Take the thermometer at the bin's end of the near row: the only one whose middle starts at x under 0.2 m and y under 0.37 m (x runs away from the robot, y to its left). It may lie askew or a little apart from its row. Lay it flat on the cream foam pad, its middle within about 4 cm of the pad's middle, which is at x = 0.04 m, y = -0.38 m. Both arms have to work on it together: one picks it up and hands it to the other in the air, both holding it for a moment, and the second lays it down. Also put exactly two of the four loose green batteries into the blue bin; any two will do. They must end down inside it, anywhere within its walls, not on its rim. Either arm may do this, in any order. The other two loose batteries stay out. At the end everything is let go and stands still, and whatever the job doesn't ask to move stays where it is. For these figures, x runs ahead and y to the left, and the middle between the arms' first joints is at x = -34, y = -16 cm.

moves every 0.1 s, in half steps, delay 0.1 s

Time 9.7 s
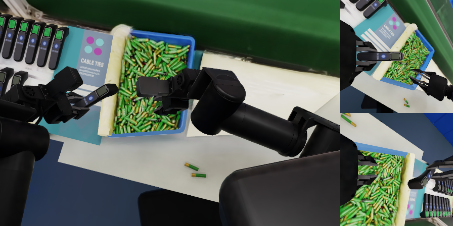C577 R493719310453588496491499600039e587668271 L444709307539590520547499412029e425653212

R519462503498496512524e545494518 L567498504502518498490
R530448510498494516507 L565498505502516500490
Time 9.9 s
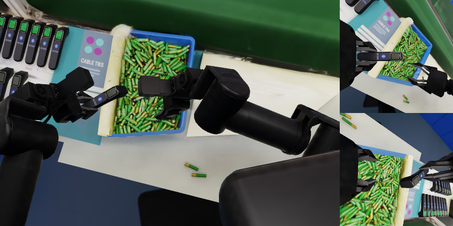C577 R494716310449586494489500599062e591668273 L450709307541589518542499409029e426653213

R538448511497496519500 L567498503502516500490
R540450508497496519500 L567498503502516498490
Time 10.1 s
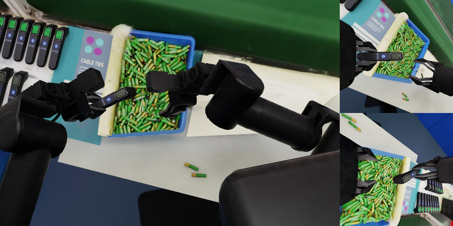C577 R497710311444582493487500599063e596668273 L456709307542590516537500407029e427654214

R539452506498494516500 L567498503500516498490
R540452508498494516500 L567498503500518498490
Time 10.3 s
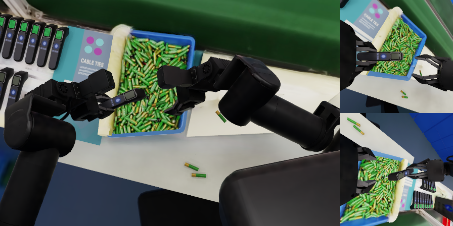C577 R501705312439579491485500599063e602668272 L462710307543589514532499405029e428656216

R540452508496496517500 L567498504502518498490
R542452508496496517500e554494494 L565498503502516500490
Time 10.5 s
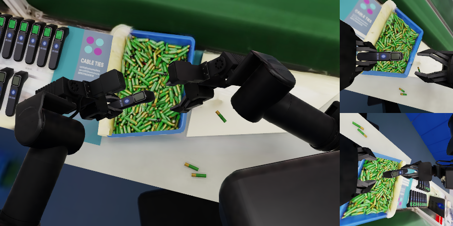C577 R505700312434575489483500599063e607668272 L468710307544589511526499403029e429657218

R531462506498496514500e542494496 L567494503502514500490
R525474508499498510500 L565490505500514498490
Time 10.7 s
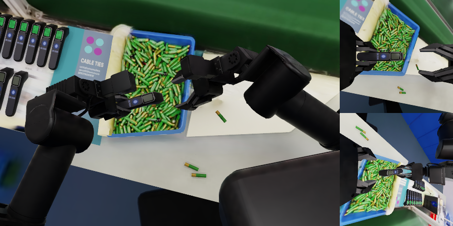C577 R508696313431571487481500598063e611667271 L474710307544590509522499402029e431658220

R512488502 L560480508500510498490
R506496501 L552472511502506500490
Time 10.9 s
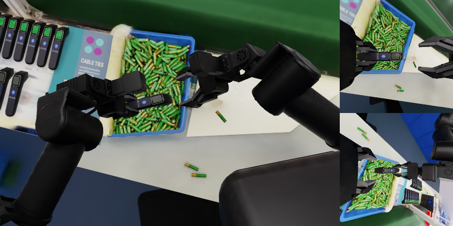C577 R509694314429569487481499598063e613667271 L480708308544589507518498402029e432659223

R500500498 L550468509
L544468508
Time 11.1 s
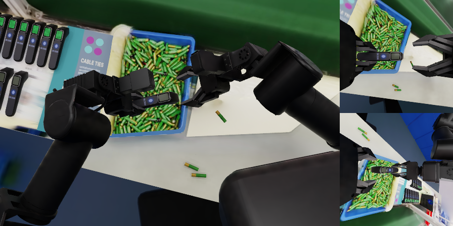C577 R509694313429569487481500598063e613667271 L484706308544590507517499402029e434659225

L529478508
L523482507
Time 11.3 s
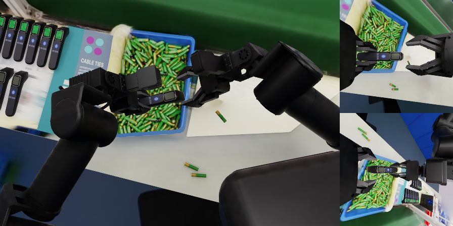C577 R509694313429569486481500598063e613667271 L487703309544589507517499401029e435660227

L523482505
L525482505
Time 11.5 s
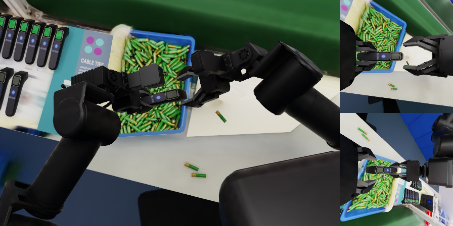C577 R509694313429569486481500598063e613667271 L489702309544590507517499401029e435660228

L521484505
L517488504
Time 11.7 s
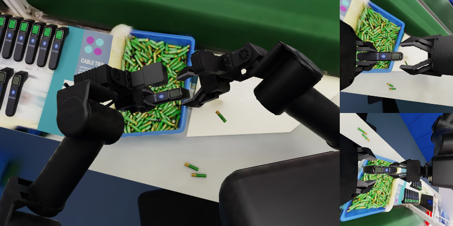C577 R509694313429569486481500598063e613667271 L490701310544589507517499401029e436660229

L515490504e494490513
L515490504e492490513
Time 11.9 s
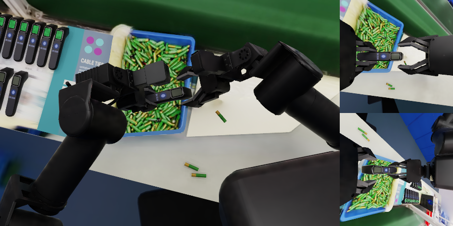C577 R509694313429569486481500598063e613667271 L492700310545589507517499401029e435660230

L509490505
L511490505
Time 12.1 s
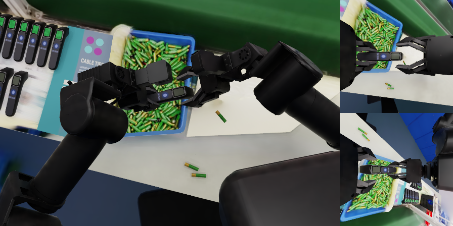C577 R509694313429569486481500598063e613667271 L492699310544589507517499401029e435659231

L510492503
R500500500500500500460 L510494501
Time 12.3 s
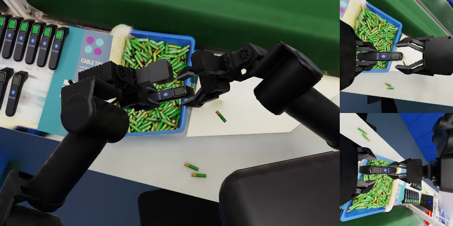C577 R509694313429569486481500598063e613667271 L493698310544589507517499401029e435659232

R500500500500500500460 L506496501
R500500500500500500460 L504498501
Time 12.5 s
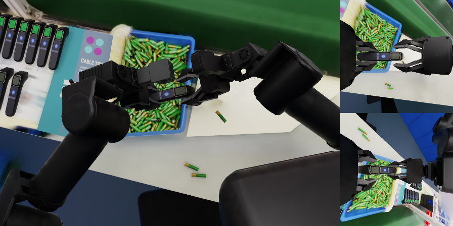C577 R509694313429569486481500598033e613667271 L493698310544589507517500401029e435659232

R500500500500500500466 L506498499
R500500500500500500468 L506498499
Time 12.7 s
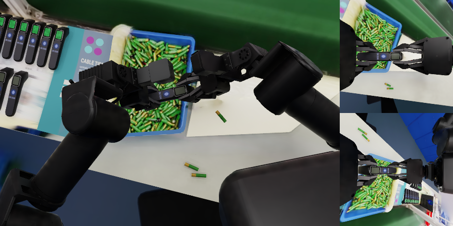C577 R509694313429569486481500598032e613667271 L493698310544589507517500401029e435659232

R500500500500500500468 L506498499
R500500500500500500468 L506498499
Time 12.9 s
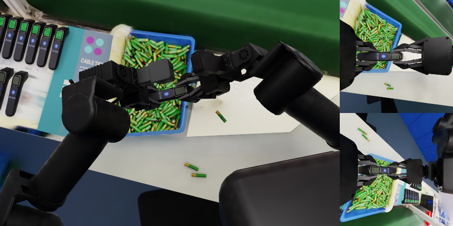C577 R509694313429569486481500598032e613667271 L493698310544589507517500401029e435659232

L504498499
L504498499
L504498499
L504498499
L504498499
L504498499
L504500499
L504500499
L504498499500500498531
L504498499500500498531
L502498500500500500527
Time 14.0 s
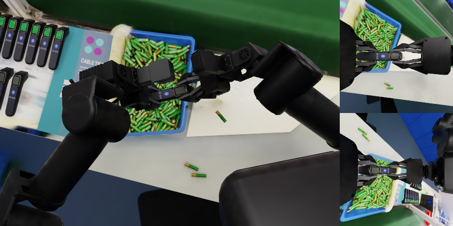C577 R509694313429569486481500598032e613667271 L494698310545589507516499401050e435659232

L494502501500500502510
R512502502 L492500499
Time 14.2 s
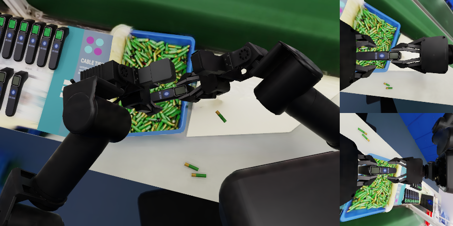C577 R509694313429569486481500598032e613667270 L494698310545589507516500401059e436659232

R527502504 L492498499
R552504511 L490494499
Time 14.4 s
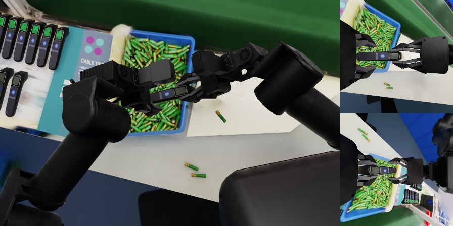C577 R511695314429569486481500598032e615667270 L493698310545589507516500401059e435659232

R566504513 L490492497e484486500
R573506516 L495498491e484486498
